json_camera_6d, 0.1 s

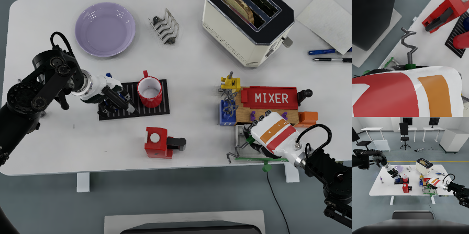R 187 61 912, -47 23 85, -60 -80 -11, 15, tips -49 112 194, -57 150 212, -55 106 159, -75 108 152, -96 111 146. L -94 -13 850, 89 35 29, -21 -25 94, 21, tips 34 114 188, 39 170 196, 42 129 142, 58 138 132, 77 146 123. Camera 1075, 0 -26 -97
{"right": {"position": [0.187, 0.061, 0.912], "rotation": [-0.651, 0.559, -0.514, -0.595, -0.796, -0.112], "gripper": 0.015, "thumb": [-0.049, 0.112, 0.194], "index": [-0.057, 0.150, 0.212], "middle": [-0.055, 0.106, 0.159], "ring": [-0.075, 0.108, 0.152], "little": [-0.096, 0.111, 0.146]}, "left": {"position": [-0.094, -0.013, 0.850], "rotation": [-0.406, 0.901, 0.154, -0.206, -0.254, 0.945], "gripper": 0.021, "thumb": [0.034, 0.114, 0.188], "index": [0.039, 0.170, 0.196], "middle": [0.042, 0.129, 0.142], "ring": [0.058, 0.138, 0.132], "little": [0.077, 0.146, 0.123]}}

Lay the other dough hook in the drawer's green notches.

{"right": {"position": [0.201, 0.066, 0.931], "rotation": [-0.734, 0.418, -0.535, -0.483, -0.875, -0.021], "gripper": 0.000, "thumb": [-0.050, 0.111, 0.194], "index": [-0.057, 0.151, 0.212], "middle": [-0.055, 0.106, 0.159], "ring": [-0.075, 0.108, 0.152], "little": [-0.096, 0.111, 0.146]}, "left": {"position": [-0.114, -0.017, 0.856], "rotation": [-0.491, 0.857, 0.155, -0.310, -0.338, 0.888], "gripper": 0.027, "thumb": [0.035, 0.115, 0.188], "index": [0.039, 0.169, 0.196], "middle": [0.042, 0.129, 0.142], "ring": [0.058, 0.138, 0.132], "little": [0.077, 0.146, 0.123]}}
